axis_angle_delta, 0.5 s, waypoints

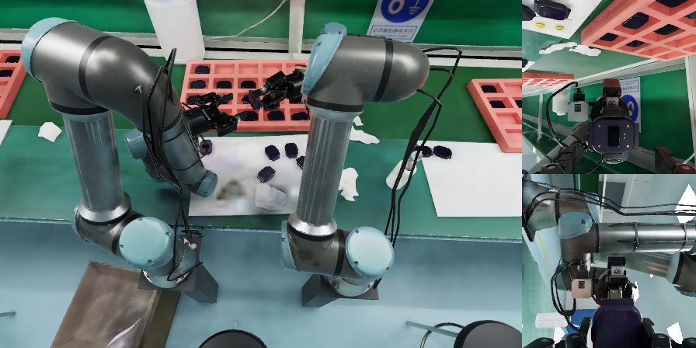R 442 28 215, -56 82 12, 7 -10 99, 47. L 408 77 229, 57 -82 -12, 82 57 0, 74. Camera -185 -14 930, 47 2 -88, 4 -100 0

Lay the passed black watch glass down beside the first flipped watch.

right position: -0.1 0.0 -0.1; gripper: 0.7
left position: 3.0 -4.4 -1.1; rotation: 0.77 0.56 -0.29 0.2; gripper: 7.4
